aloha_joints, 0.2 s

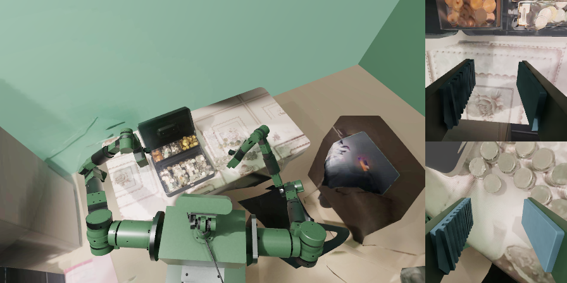R joints 150 -83 -118 -84 57 120 -12, 463 -113 70, -2 34 -94, 87 -45 -18, 43. L joints -142 -59 132 -129 -72 126 -15, 405 351 162, 8 -1 -100, -87 -49 -7, 38. Camera -160 -31 1245, 54 2 -84, 6 -100 1
[-2.480, -1.025, 2.308, -2.254, -1.251, 2.208, -0.269, 0.45, 2.619, -1.453, -2.051, -1.458, 1.000, 2.090, -0.214, 0.50]

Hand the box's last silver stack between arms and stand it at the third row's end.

[-2.479, -1.047, 2.325, -2.241, -1.242, 2.207, -0.277, 0.44, 2.619, -1.453, -2.051, -1.458, 1.000, 2.090, -0.214, 0.51]
